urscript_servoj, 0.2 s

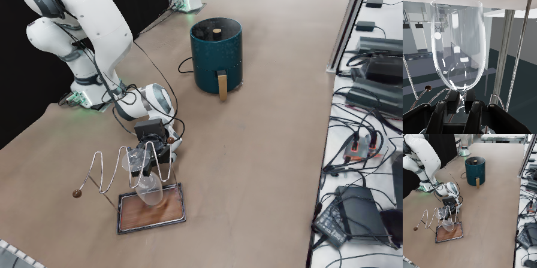R joints -27 39 12 -130 -135 74 -14, 547 -368 190, 38 -87 31, 92 40 0, 10. Camera 888 -607 724, -34 57 -75, 91 41 -10
servoj([-0.4628, 0.6841, 0.2121, -2.2655, -2.3603, 1.2967, -0.2375])
rq_move(215)

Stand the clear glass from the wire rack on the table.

servoj([-0.4449, 0.6271, 0.2412, -2.3459, -2.3106, 1.2642, -0.2273])
rq_move(255)
